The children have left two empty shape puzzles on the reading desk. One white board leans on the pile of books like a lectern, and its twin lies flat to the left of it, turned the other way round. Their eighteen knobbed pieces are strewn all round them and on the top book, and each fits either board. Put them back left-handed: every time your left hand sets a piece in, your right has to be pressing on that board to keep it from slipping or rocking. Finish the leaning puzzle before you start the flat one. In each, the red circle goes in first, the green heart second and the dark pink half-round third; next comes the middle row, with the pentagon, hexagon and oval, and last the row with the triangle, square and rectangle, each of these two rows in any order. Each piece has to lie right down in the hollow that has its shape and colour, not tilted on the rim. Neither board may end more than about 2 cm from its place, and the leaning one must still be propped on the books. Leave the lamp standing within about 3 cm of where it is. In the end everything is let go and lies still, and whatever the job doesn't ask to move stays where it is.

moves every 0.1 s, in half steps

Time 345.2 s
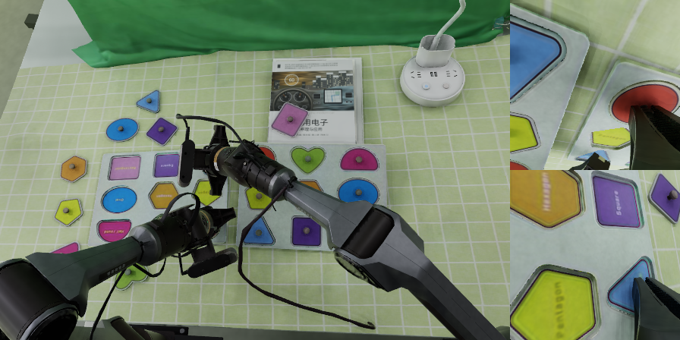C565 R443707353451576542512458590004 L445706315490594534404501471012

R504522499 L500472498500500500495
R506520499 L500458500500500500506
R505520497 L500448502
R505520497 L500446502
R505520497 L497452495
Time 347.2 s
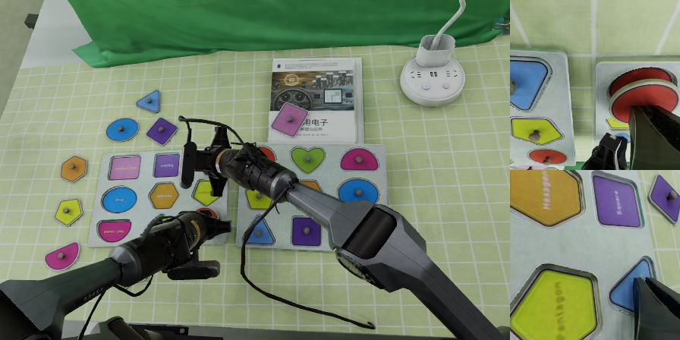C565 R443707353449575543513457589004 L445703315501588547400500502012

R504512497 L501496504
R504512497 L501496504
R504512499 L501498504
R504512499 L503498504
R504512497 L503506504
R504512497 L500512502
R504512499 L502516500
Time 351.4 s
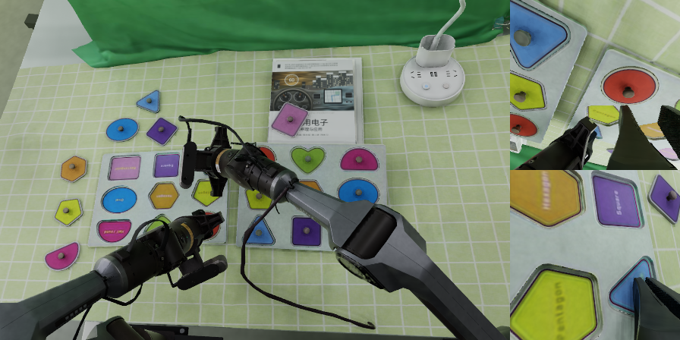C565 R443707353449575543513457589004 L442698311499590544410519460031

R504512497 L471480486498388449500
R504512499 L468484482496386452500
R504512499 L465488480494386452500
R504512497 L463490479495386454500
R504512497 L463490479497386454500
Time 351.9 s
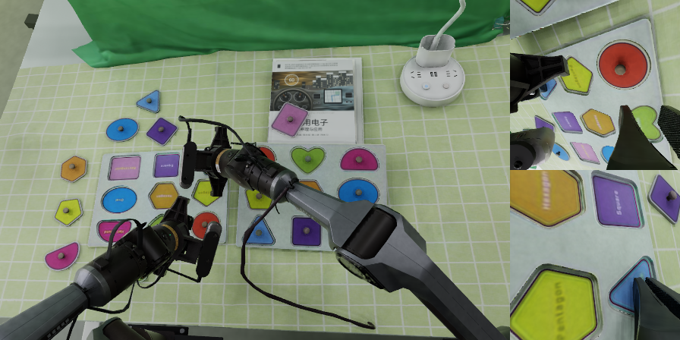C565 R443707353449575543513457589004 L436695308496591540473538412031

R504512497 L463494477495386456500
R504512499 L462496475496386458500
R504512499 L462500473494384460500
R504512497 L464500475494384460500
R504512499 L464502475494384462500
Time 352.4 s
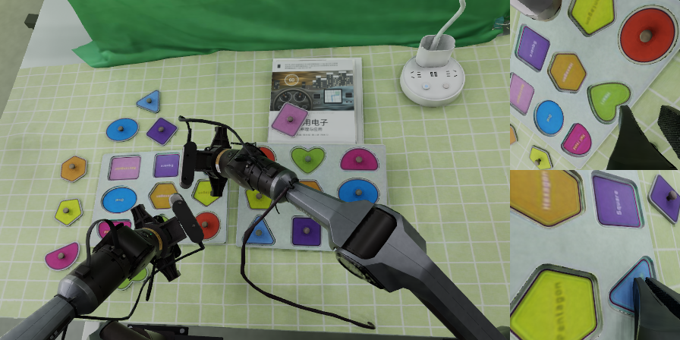C565 R443707353449575543513457589004 L429694303493594533553532421031

R504512497 L464502473494384462500
R504512499 L464502473495384464500
R504512497 L464502473493384467500
R500496502 L466504474494384469500
R495482505 L466504474492384471500
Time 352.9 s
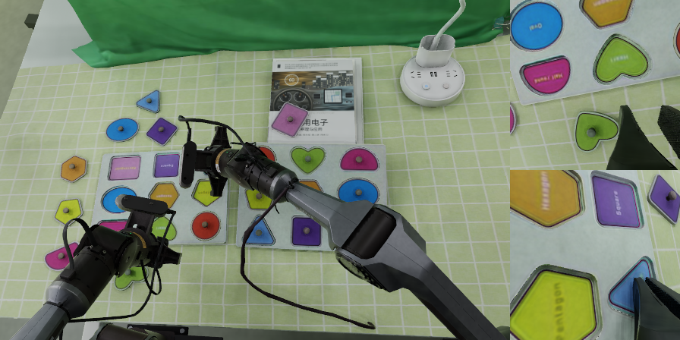C565 R443707353449575543512457590004 L422695299492597523598512485031

R495468505 L467504476492384471500
R496452503 L467502478492384473500
R505434487499504496500 L470502482493384475500
R514416471498510492500 L470502484491384477500
R515416423497508486500 L468506484489384478500
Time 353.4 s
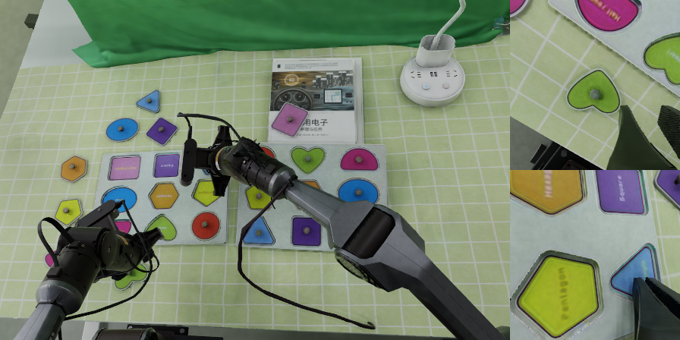C565 R447707350458582539512463592004 L415696295495599514579496561031

R509414384501504485500 L468510484488384480500
R501428353503496485500 L461516490489398484500
R499442343503494485500 L454520497491410487500
R496458348504488489500 L463532491490438492500
R493468356505484493500 L474542481487460495500
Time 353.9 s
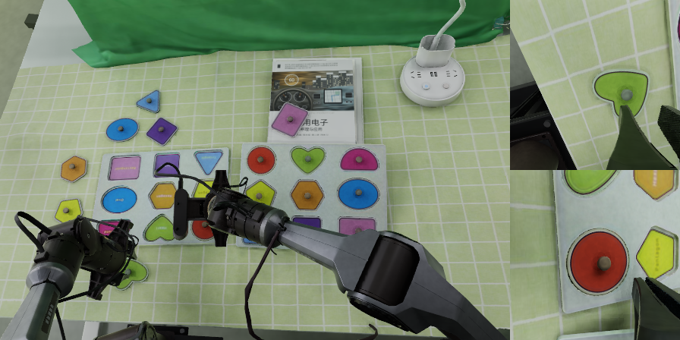C565 R452705320473590534503465594004 L408701292499600502530498596031

R493482393505486497500 L487532484491478496500
R492492428504488501500 L494518489495488497500
R485478468506492509500 L497508496498494498500
R485474487504496509500 L500504498
R486474491504498507500 L500504498
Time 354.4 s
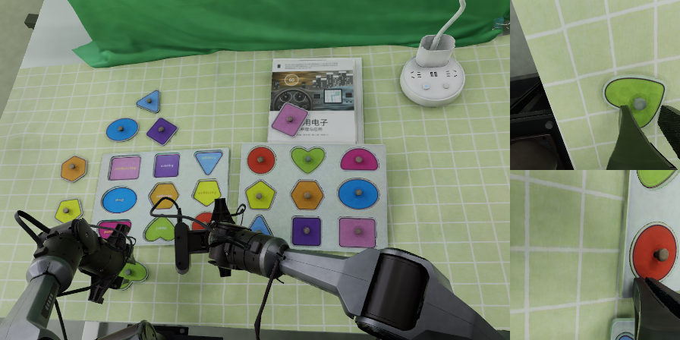C565 R453707309475591533497465593004 L407703290501600499523501597031

R486474493504498507500 L500504498
R488474492504498507500
R486474493504496507500
R486476493504496507500
R487476497504498507500
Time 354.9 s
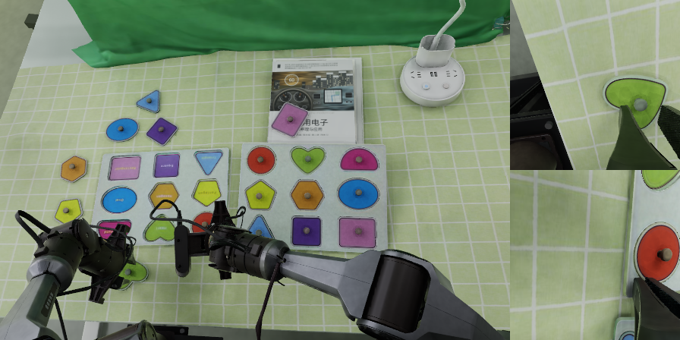C565 R452707308474591533496465593004 L407704290501600499523501597031

R488478500503498505500
R491480504
R493486506
R495488505
R495490505
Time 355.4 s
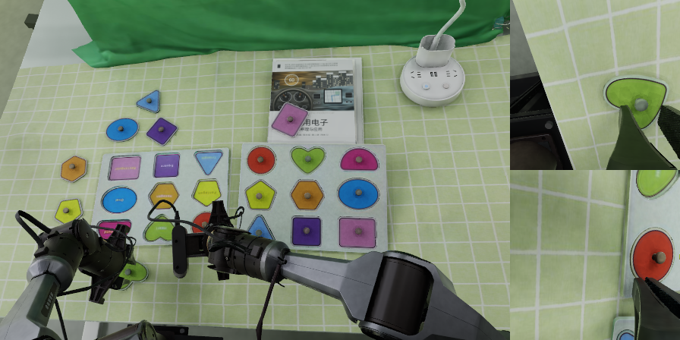C565 R451705308472590534496464593004 L407704290501600499522501597031

R497494505
hold
hold
hold
R500504500 L498510498500500500495
R498508502 L496520499500500500495
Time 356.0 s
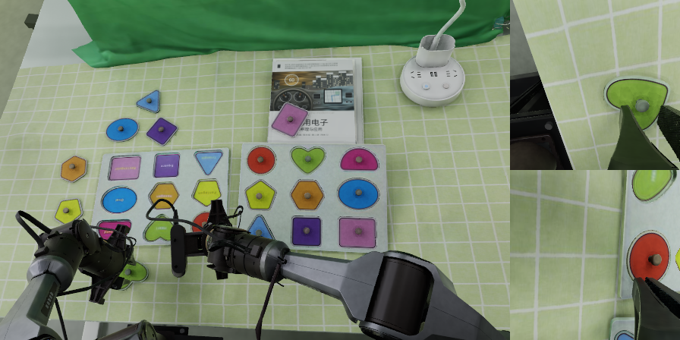C565 R451704308472590534497463593004 L407705290501600498522501598029

R498512502 L496524499500500500493
R498514500 L498522502500502500493
R500516500 L498512502502502500493
R502520500 L498506502502502500493
R504522499 L500502500500502500493
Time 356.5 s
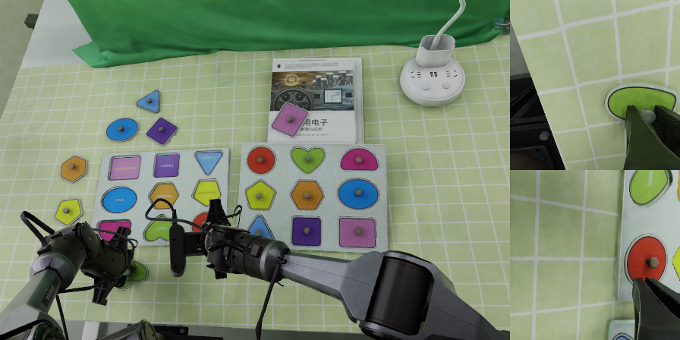C565 R450704308470589535496463593004 L406708290501600499521501598017

R504522499 L502502500500502500493
R507526496 L502502498500502500494
R509528496 L502502498498504500495
R511530496 L502494498498502500495
R513532495 L502486498498502500495
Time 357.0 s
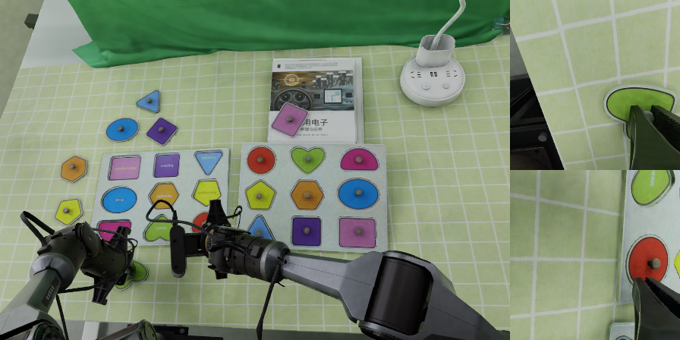C565 R450705308470589535496462592004 L406708290501600499521500598012

R515534493 L502472498500502500495
R515534493 L502456500500502500506
R513530493 L507448505495508497500
R509524496 L513444505487516497500
R507520496 L532456547483536495500
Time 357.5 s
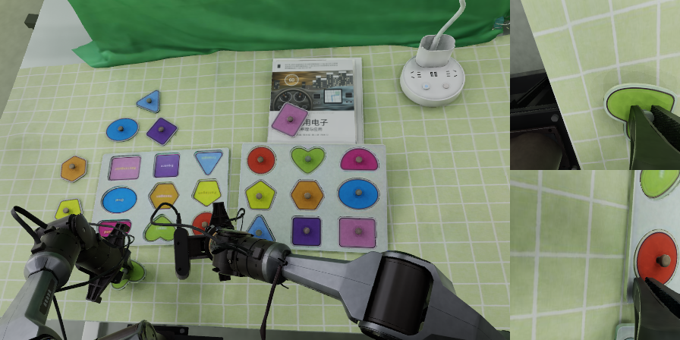C565 R451707308470589535496462592004 L407702289503600495524504597012

R507518496 L548468586483552497500
R507518496 L558490617492554500500
R507520496 L562508626498550500500
R507518496 L549518590500536500500
R507516496 L534524556500524500500
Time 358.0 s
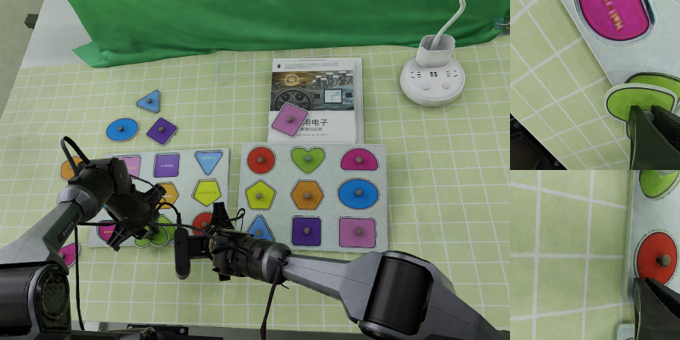C565 R451707308470589535496462593004 L419702309502599485555511583012

R507516496 L516516527500512502500
R507516496 L508504517502506502500
R507514496 L503494514504504501500
R507514496 L501492514506504501500
R507514496 L501492514506504501500
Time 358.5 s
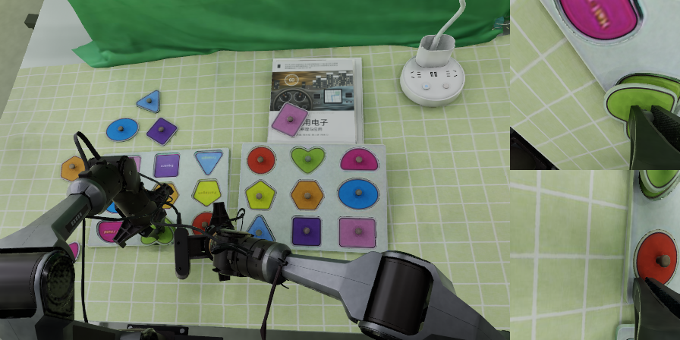C565 R451707308470589535497462593004 L420704310501599484557512581012

R507514496 L501492514504504501500
R507514496 L500492512
R507514496 L500494508
R507514496
R507514496
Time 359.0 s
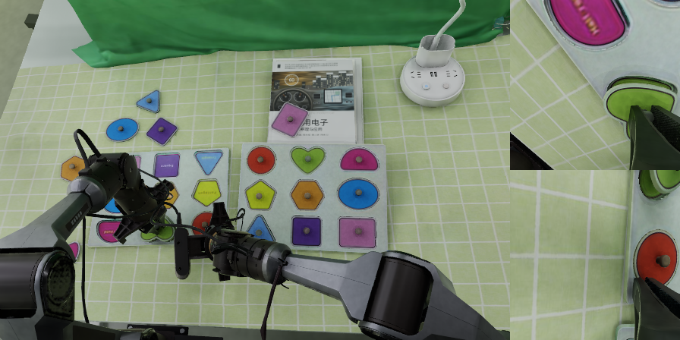C565 R451707308470589535497462592004 L420703312501599486558511580012

R507514496
R507514496 L501510494
R507514496 L500518490
R507514496 L501524485
R507514496 L502522487
R507514496 L500516492
R507514496 L501512494
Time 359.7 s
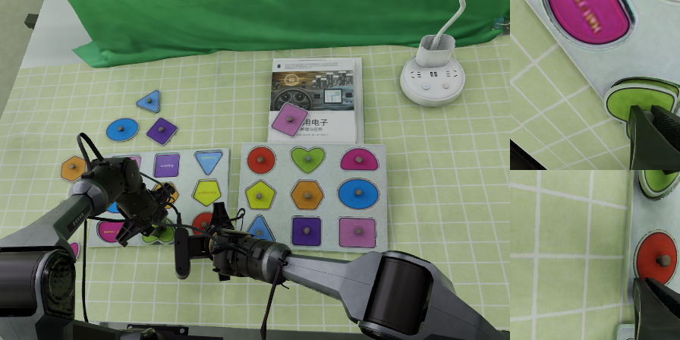C565 R451707308470589535497462592004 L420706311501599486559511580012

R507514496 L501508494
R507514496 L501508494
R507514496 L500506498
R507514496 L499504504
R507514496 L500502510
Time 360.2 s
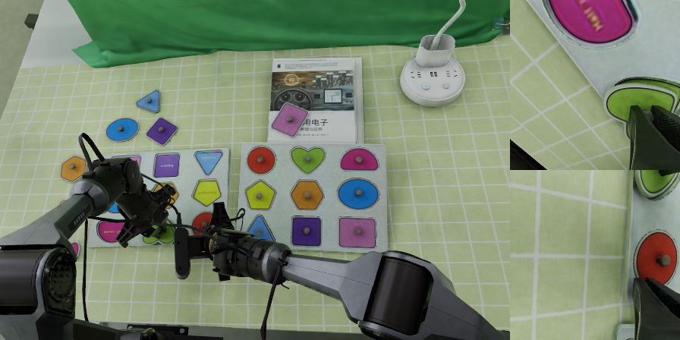C565 R451707308470589535497462592004 L421706311501599486559511580012

R507514496 L499500516
R507514496 L499500516
R507514496 L498500513
R507514496 L500500508
R507514496 L499500506
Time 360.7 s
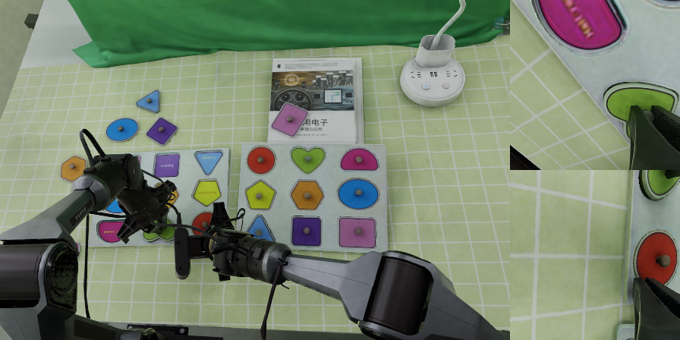C565 R451707308470589535497462592004 L421706313501599486559511580012

R507514496
R507514496
R507514496
R507514496
R507514496
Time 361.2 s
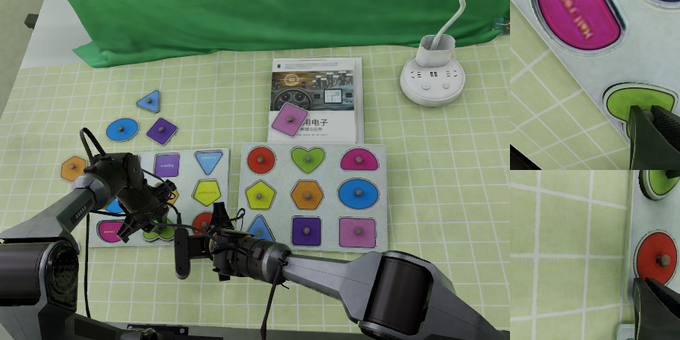C565 R451707308470589535497462592004 L421706313501599485559512580012

R507514496
R507514496
R507514496 L500500502502498500520
R507514496 L500500500502498500520
R507514496 L500500500502498500513
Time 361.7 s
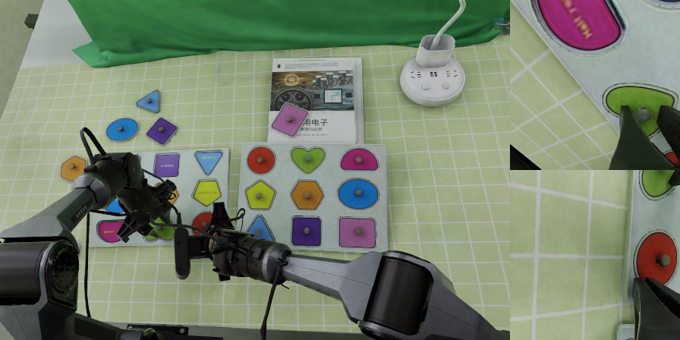C565 R451707308470589535497462592004 L421706313501599485559512580030

R507514496
R507514496
R507514496
R507514496
R507514496 L499488496
R507514496 L500476498
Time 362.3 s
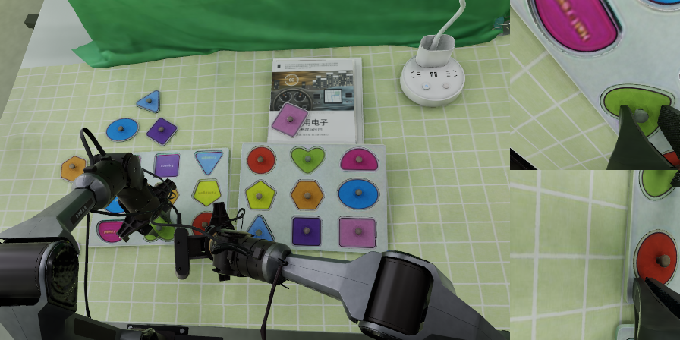C565 R451707308470589535497462592004 L421706314501599486559511580031

R507514496 L495452487502512498500
R507514496 L492434479505522497500
R507514496 L461432457518526496500
R507514496 L432438438526524497500
R507514496 L406460429523512501500
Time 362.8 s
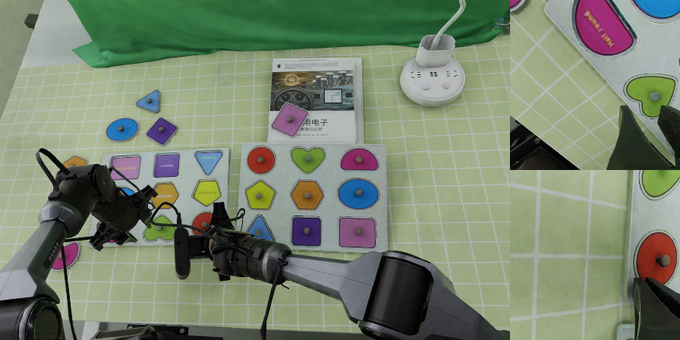C565 R451707308470589535497462592004 L412694307500600497568502574031

R507514496 L395478434519502504500
R507514496 L386492450511494506500
R507514496 L380502461507494505500
R507514496 L369512478500496502500
R507514496 L361520489498498500500
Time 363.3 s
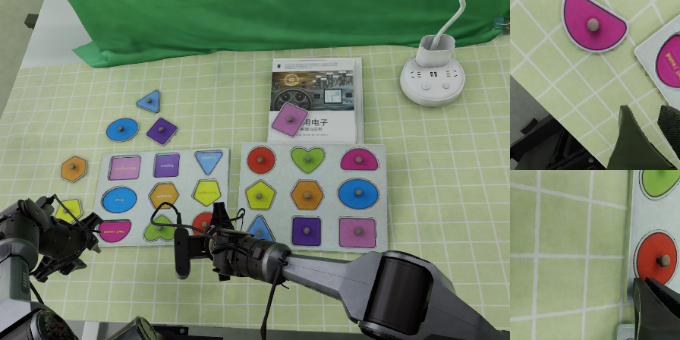C565 R451707308470589535497462592004 L388694296498600501564500577031

R507514496 L364532511498494500500
R507514496 L369542527500490502500
R507514496 L411546526500490498500
R507514496 L449546519499494496500
R507514496 L480530512
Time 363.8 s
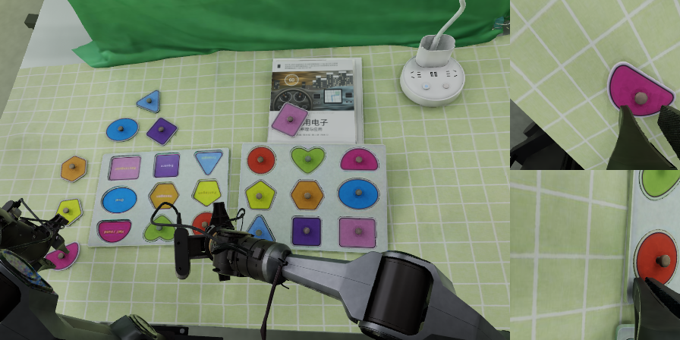C565 R451707308470589535497462592004 L369703298500600498561502579031

R507514496 L489514508
R507514496 L491502508
R507514496 L493498507
R507514496 L493498507
R507514496 L495498507
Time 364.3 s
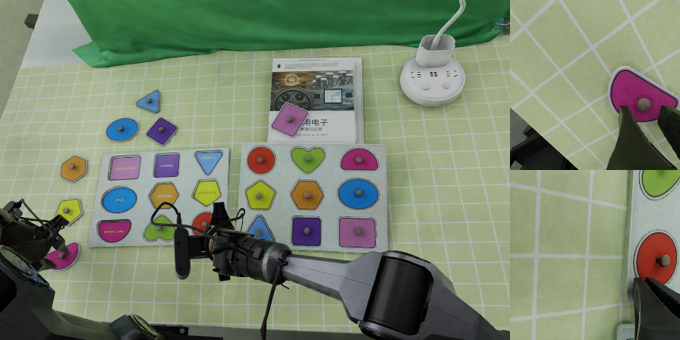C565 R451707308470589535497462592004 L368704298501600498561501579031

R507514496 L495500507
R507514496 L497500505
R507514496
R507514496
R507514496
R507514496
R507514496 L507514494500500498495
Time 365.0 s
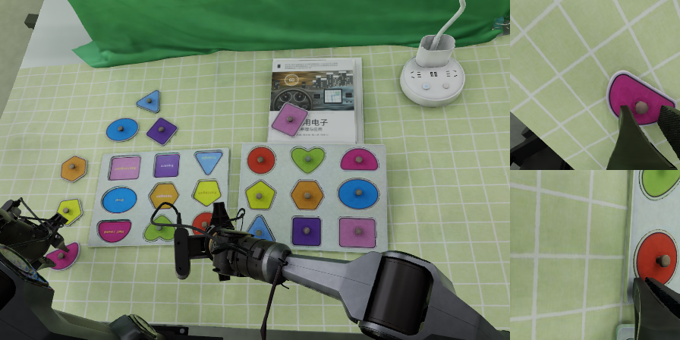C565 R451707308470589535497462592004 L368704299501600499560501580031

R507514496 L513526491498500498495
R507514496 L513530491498500498493
R507514496 L511530492497500496493
R507514496 L509520494498500498493
R507514496 L507512496498500498493
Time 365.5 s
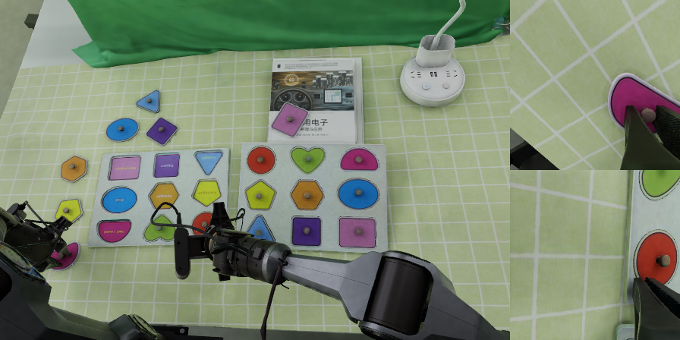C565 R451707308470589535497462592004 L368708299501600499560500580020

R507514496 L509508494498500498493
R507514496 L509508494498502498493
R507514496 L509506494498502498494
R507514496 L509508492498502498495
R507514496 L505498497498500498495
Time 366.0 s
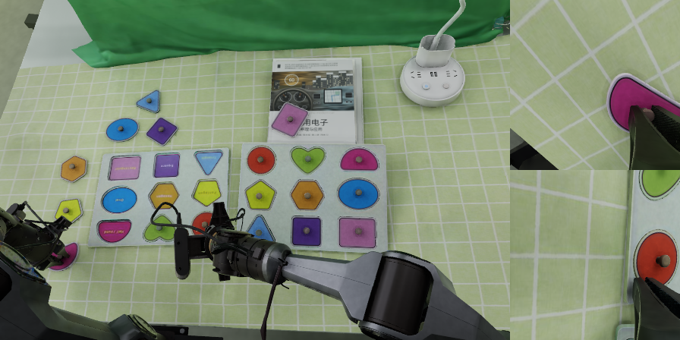C565 R451707308470589535497462592004 L368708299500600499560500580012

R507514496 L502486500500500500495
R507514496 L502472500500500500495
R507514496 L500458500500502500506
R507514496 L513448514504506501500
R507514496 L525444523507512505500
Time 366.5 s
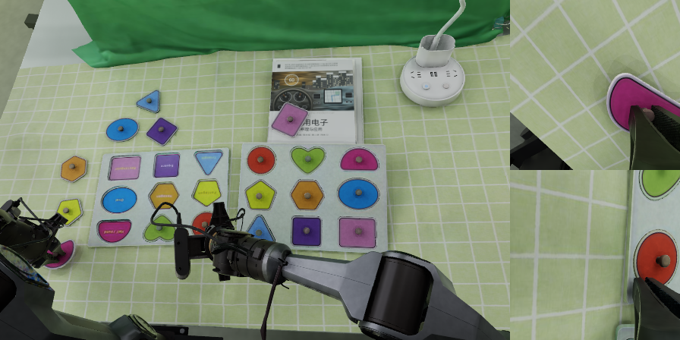C565 R451707308470589535497462592004 L368703300500600500561500579012

R507514496 L563458546513528505500
R507514496 L595470566518542507500
R507514496 L617492572518550507500
R507514496 L621506571518552507500
R507514496 L595520546511540502500
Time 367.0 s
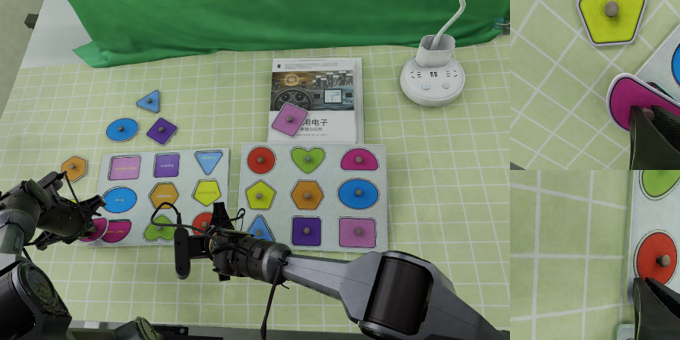C565 R451707308470589535497462592004 L387700312498599510582496558012

R507514496 L572530522504528499500
R507514496 L540520506500516498500
R507514496 L521512502500508498500
R507514496 L510504500
R507514496 L508502498
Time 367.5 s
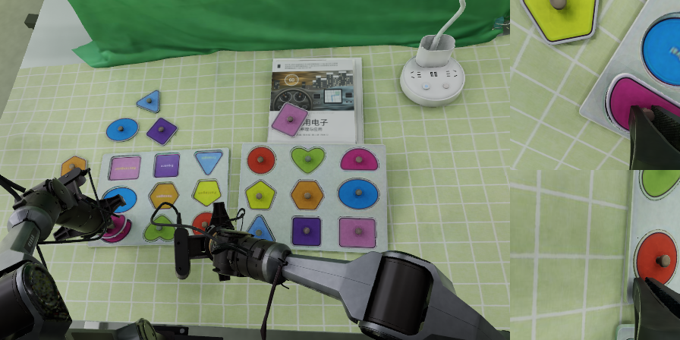C565 R451707308470589535497462592004 L393703314499599511586495551012

R507514496 L508502498
R507514496 L506502499
R507514496 L504502499
R507514496
R507514496
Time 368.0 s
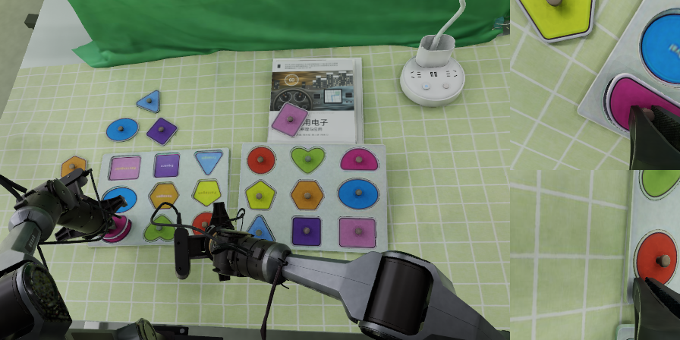C565 R451707308470589535497462592004 L394704314500599511587494550012

R507514496
R507514496
R507514496
R507514496 L502508500
R507514496 L504516497
R507514496 L504520497
R507514496 L504518499
R507514496 L502512500
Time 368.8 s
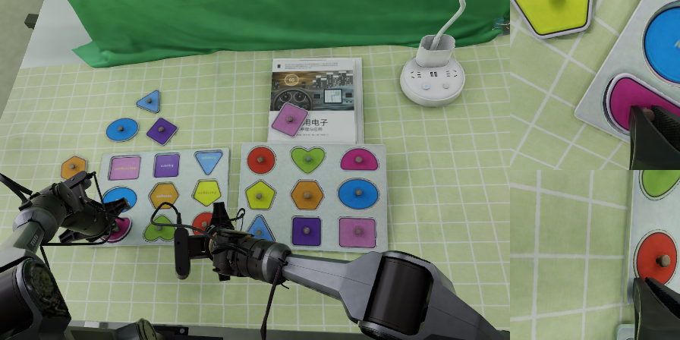C565 R451707308470589535497462592004 L395706314500599511587494550012

R507514496 L500506500
R507514496
R507514496
R507514496 L500500498
R507514496 L499500496
R507514496 L498500492
R507514496 L498500488
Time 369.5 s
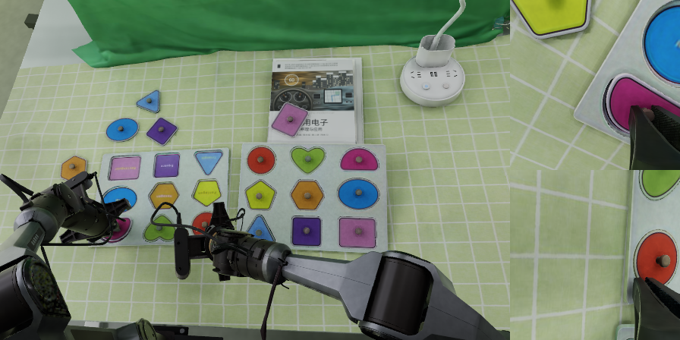C565 R451707308470589535497462592004 L395707314500599512587494549012

R507514496 L499500486
R507514496 L499500484
R507514496 L499500486
R507514496 L500500488
R507514496 L500500490
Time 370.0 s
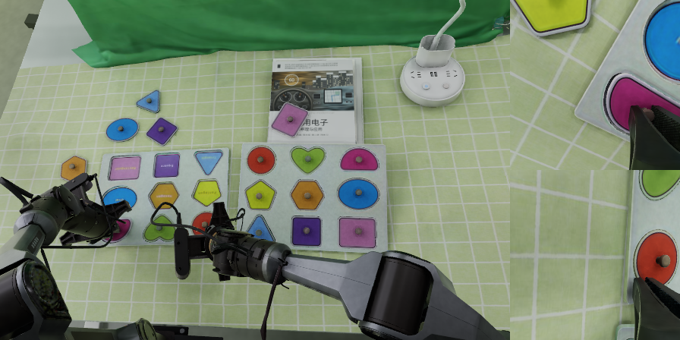C565 R451707308470589535497462592004 L395707313500599512587494549012

R507514496 L500500490
R507514496 L500500490
R507514496 L500500492
R507514496 L499500494
R507514496
R507514496
R507514496
R507514496
R507514496 L500500498500500500520
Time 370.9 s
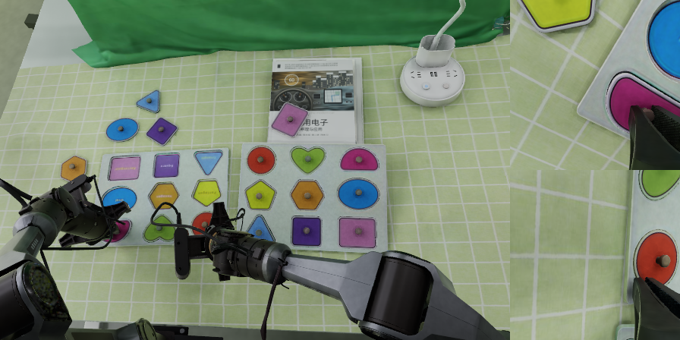C565 R451707308470589535497462592004 L395707312500599512587494550016

R507514496 L500500498498500500520
R507514496 L500500500500500500513
R507514496 L499498504
R507514496 L497498507
R507514496 L499498506
R507514496 L499498504
R507514496 L499486504
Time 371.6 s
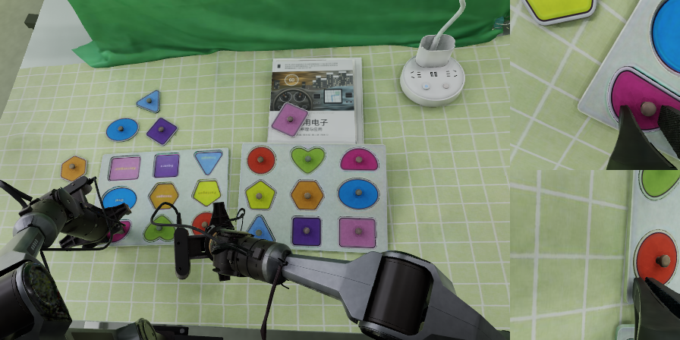C565 R451707308470589535497462592004 L395707311500599511587494550031

R507514496 L499474504
R507514496 L489462515494506499500
R507514496 L476454523485510497500
R507514496 L444462565485512499500
R507514496 L420478598488512500500
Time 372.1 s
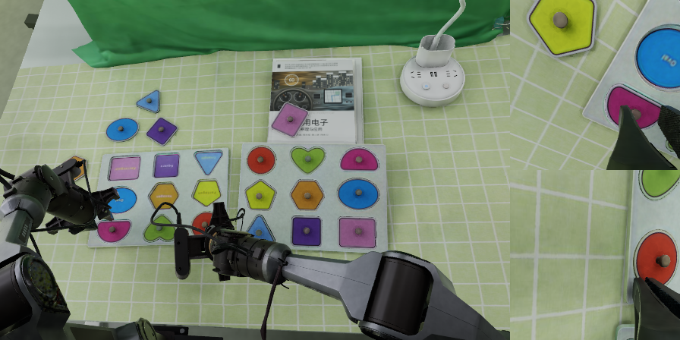C565 R451707308470589535497462592004 L390699318502600506588496546031

R507514496 L402494620495512503500
R507514496 L395502627499512506500
R507514496 L394508630506510509500
R507514496 L395512634511508512500
R507514496 L420522600510504510500
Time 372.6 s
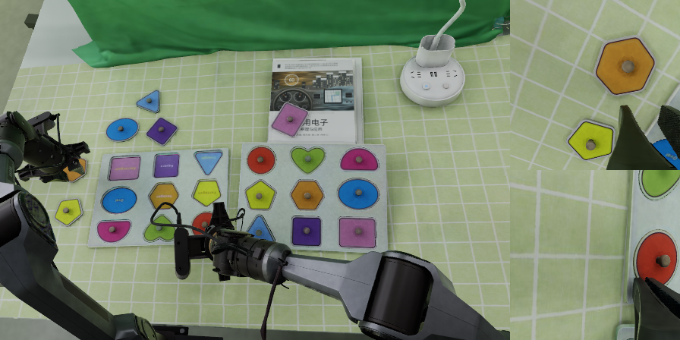C565 R451707308470589535497462592004 L369700346497599510591499541031

R507514496 L446532566508502509500
R507514496 L473526528
R507514496 L484516513
R507514496 L489504508
R507514496 L489500508
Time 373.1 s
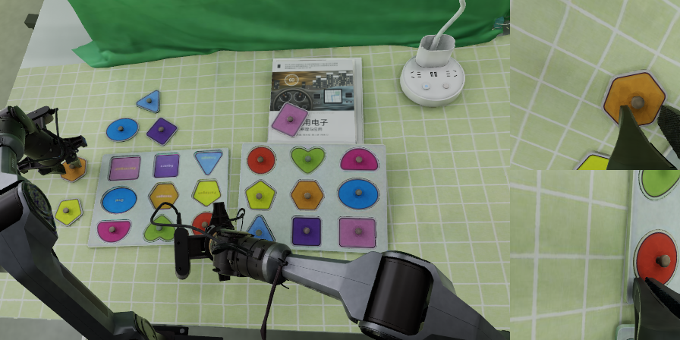C565 R451707308470589535497462592004 L365704351496599511591500540031

R507514496 L491500508
R507514496 L491500508
R507514496 L493500506
R507514496 L495502503
R507514496
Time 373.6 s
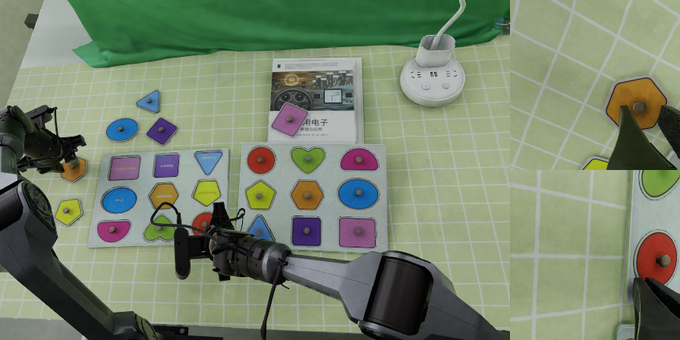C565 R451707308470589535497462592004 L364704352494599512592500540031

R507514496
R507514496
R507514496
R507514496 L504514497498500498495
R507514496 L503530493498500498495
R507514496 L505534495498500498493
R507514496 L505532493498500498493
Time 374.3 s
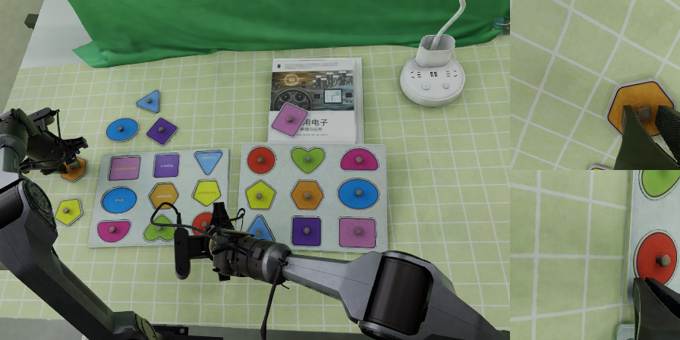C565 R451707308470589535497462592004 L364707352494599512592500540024

R507514496 L505522493498500498493
R507514496 L505512493498500498493
R507514496 L505510493498500498493
R507514496 L504510491498500498493
R507514496 L506510491498500498494
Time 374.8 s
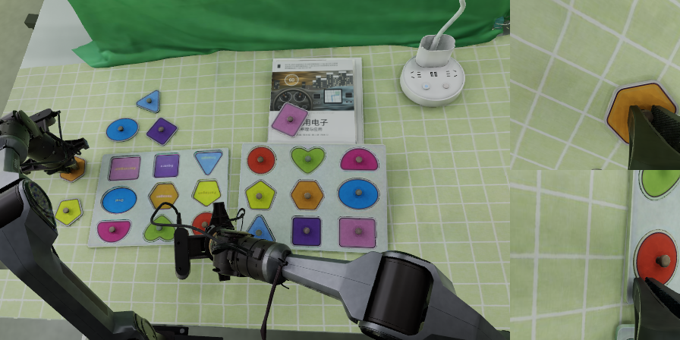C565 R451707308470589535497462592004 L363708352494599513592501540014

R507514496 L506510491496500499495
R507514496 L505498495498500498495
R507514496 L502486500500500498495
R507514496 L502470500498500498495
R507514496 L502456500500500500506
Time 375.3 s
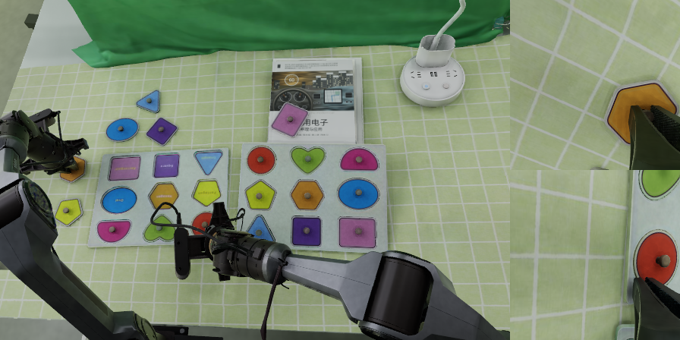C565 R451707308470589535497462592004 L364707351494599512592500540012

R507514496 L515444503503506504500
R507514496 L528436507509512506500
R507514496 L571444496512522508500
R507514496 L613460483512532508500
R507514496 L643476473511540506500
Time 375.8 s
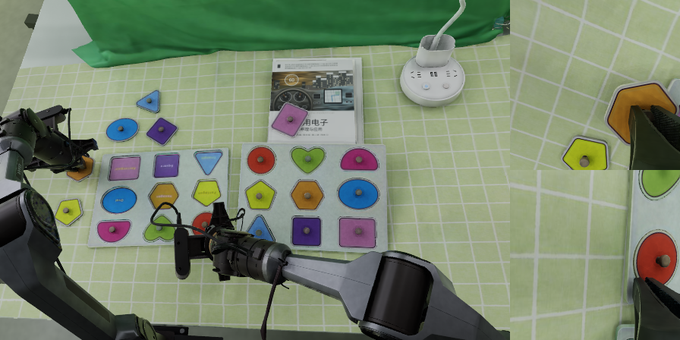C565 R451707308470589535497462592004 L376700348494599515596502529012

R507514496 L652482467513544505500
R507514496 L656488464515548505500
R507514496 L656492464517550505500
R507514496 L651498467517550503500
R507514496 L645500469517550503500
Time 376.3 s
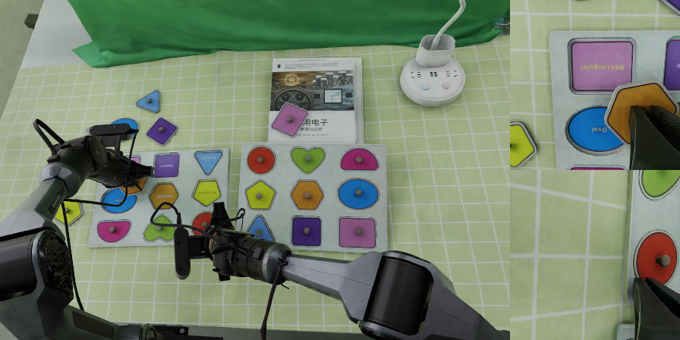C565 R451707308470589535497462592004 L408700338499597523600503495012

R507514496 L611510471510538500500
R507514496 L582518471506528499500
R507514496 L544512485504514499500
R507514496 L522500498504508499500
R507514496 L509490506506502501500
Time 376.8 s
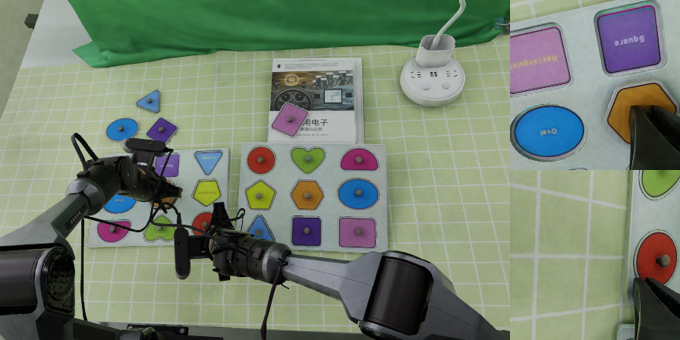C565 R451707308470589535497462592004 L420704333502597524598503480012

R507514496 L506488509
R507514496 L506488509
R507514496 L506488507
R507514496 L504490507
R507514496 L501492506
